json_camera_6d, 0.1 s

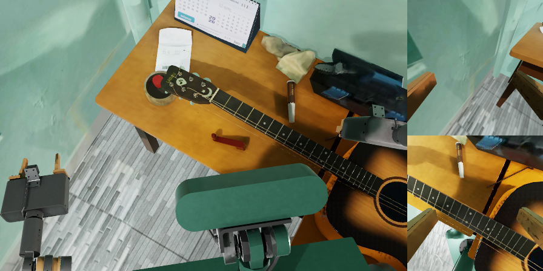R 336 -7 897, -18 -4 98, 97 17 18, 72. L -407 65 1028, -14 -78 61, 99 -14 5, 72. Camera 1089, 0 -29 -96
{"right": {"position": [0.336, -0.007, 0.897], "rotation": [0.172, -0.985, -0.009, 0.969, 0.167, 0.181], "gripper": 0.072}, "left": {"position": [-0.407, 0.065, 1.028], "rotation": [-0.049, -0.613, -0.789, 0.989, -0.142, 0.048], "gripper": 0.072}}

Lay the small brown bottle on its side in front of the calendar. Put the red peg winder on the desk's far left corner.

{"right": {"position": [0.336, -0.010, 0.897], "rotation": [0.173, -0.985, -0.016, 0.969, 0.167, 0.180], "gripper": 0.072}, "left": {"position": [-0.408, 0.065, 1.026], "rotation": [-0.049, -0.614, -0.788, 0.989, -0.142, 0.048], "gripper": 0.071}}
